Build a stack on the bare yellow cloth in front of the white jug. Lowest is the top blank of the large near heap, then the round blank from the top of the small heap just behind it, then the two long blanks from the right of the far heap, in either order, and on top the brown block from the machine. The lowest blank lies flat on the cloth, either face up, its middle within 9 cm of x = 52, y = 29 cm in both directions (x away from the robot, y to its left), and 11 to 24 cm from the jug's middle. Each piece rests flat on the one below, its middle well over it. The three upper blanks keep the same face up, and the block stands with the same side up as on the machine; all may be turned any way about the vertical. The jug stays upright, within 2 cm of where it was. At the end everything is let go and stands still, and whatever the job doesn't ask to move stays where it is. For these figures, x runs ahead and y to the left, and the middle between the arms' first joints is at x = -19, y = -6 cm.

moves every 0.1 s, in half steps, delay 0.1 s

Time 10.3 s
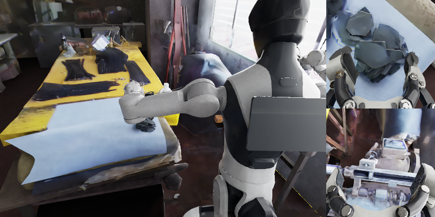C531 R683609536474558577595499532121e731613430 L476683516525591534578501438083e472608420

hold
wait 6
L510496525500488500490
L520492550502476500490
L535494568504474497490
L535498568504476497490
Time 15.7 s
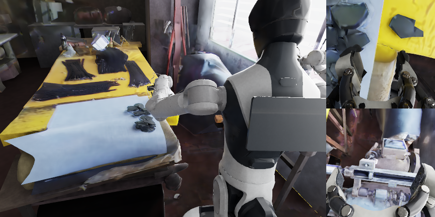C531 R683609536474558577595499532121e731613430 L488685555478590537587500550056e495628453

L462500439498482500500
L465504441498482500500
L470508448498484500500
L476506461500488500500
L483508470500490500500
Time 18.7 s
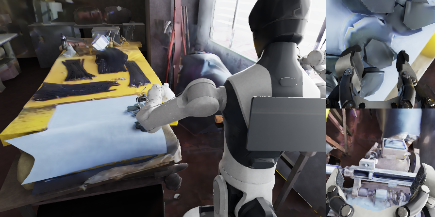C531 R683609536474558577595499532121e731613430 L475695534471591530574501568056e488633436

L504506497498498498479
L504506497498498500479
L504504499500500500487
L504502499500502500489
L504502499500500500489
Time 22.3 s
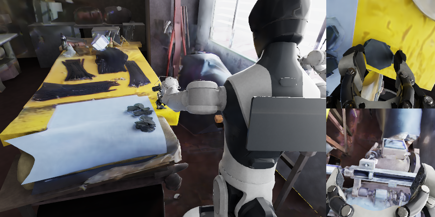C531 R683609536474558577595499532121e731613430 L497696574474588541586502552047e518624471

L503504504502500500515
L504502501502502500515
L504502499500502500512
hold
hold
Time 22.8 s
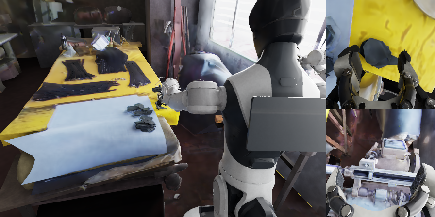C531 R683609536474558577595499532121e731613430 L497696575474587542586501551061e519624471

hold
hold
L502488500
L502476502
L489456492493500497500
L477442479484498490500
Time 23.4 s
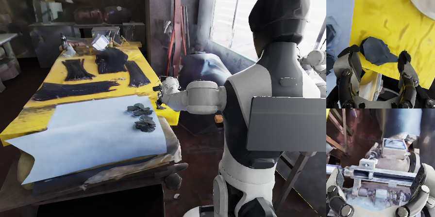C531 R683609536474558577595499532121e731613430 L498693573476589539586501551061e517623471

L476454491491498495500
L488480504
hold
hold
hold
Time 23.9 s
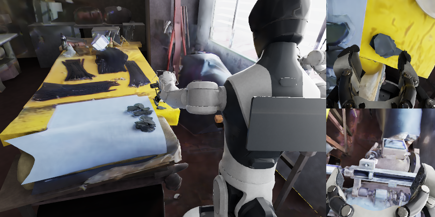C531 R683609536474558577595499532121e731613430 L495687572478591535586501552061e513621471

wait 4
L483492484
L467484467
L449490455
L451498455
L455510458
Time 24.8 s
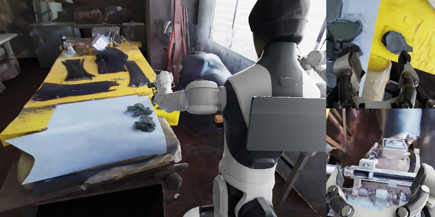C531 R683609536474558577595499532121e731613430 L488685566477591535586502551061e506624465

L462516463
L471516470
L476512477
L479512481
L483510484
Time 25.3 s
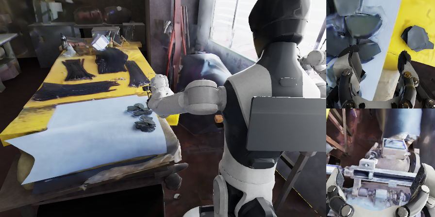C531 R683609536474558577595499532121e731613430 L481688559477591535586502551061e500627459

L486508486
L488506490
L488506490
L491506491
L489506492
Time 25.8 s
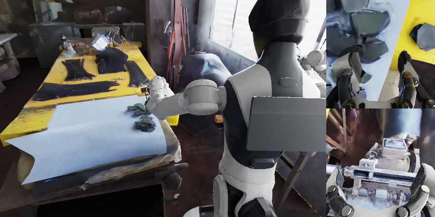C531 R683609536474558577595499532121e731613430 L478690557477591535586502551061e498628456

L491504491
L493502493
L495500497
hold
hold
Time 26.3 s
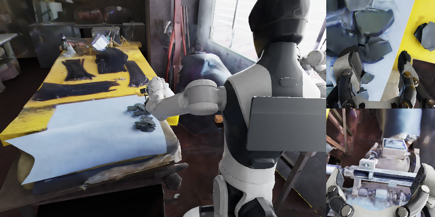C531 R683609536474558577595499532121e731613430 L477690556477591535586502551061e498628455

hold
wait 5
L498514500
L496526501
L500532500
L504530499
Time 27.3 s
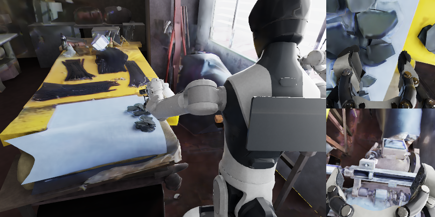C531 R683609536474558577595499532121e731613430 L476694556477591535586502552061e498629456

L504520499
L502514500
L502508502
L504504501
L504502501500500498480
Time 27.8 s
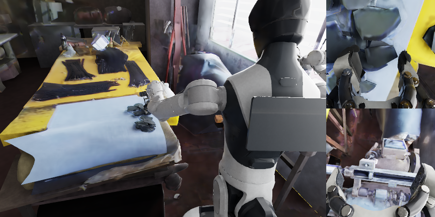C531 R683609536474558577595499532121e731613430 L476697556477591535586502552062e499629456

L504502501500500498480
L504502499500500500487
L504500499500500500490
L502500500500500500490
L500500500500500500490
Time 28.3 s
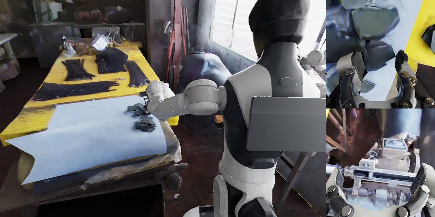C531 R683609536474558577595499532121e731613430 L476697556478591535586501552053e499629456

L500490500
L500482500
L507456509504506501490
L513436518507512505490
L510456515505508505490
